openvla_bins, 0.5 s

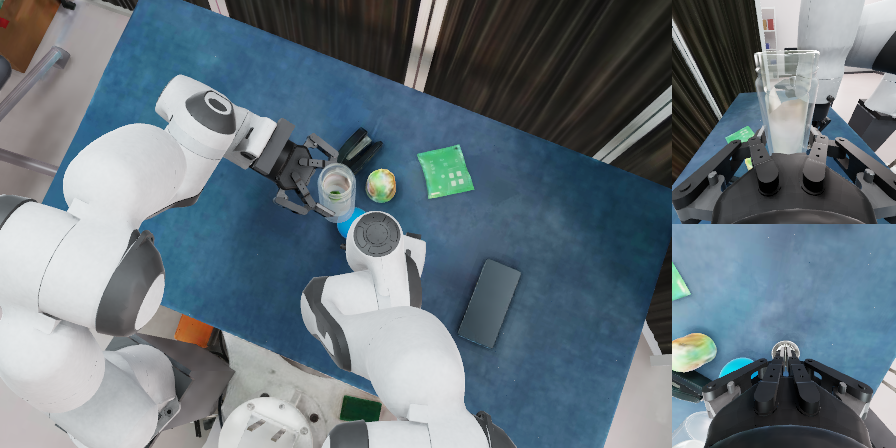R 61 78 1442, 0 19 98, -17 97 -19, 2. L 0 -52 1324, 83 49 25, -46 87 -17, 59. Camera 1473, -1 -19 -98

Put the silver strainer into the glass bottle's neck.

121 127 73 127 125 113 0 128 128 128 128 128 128 59
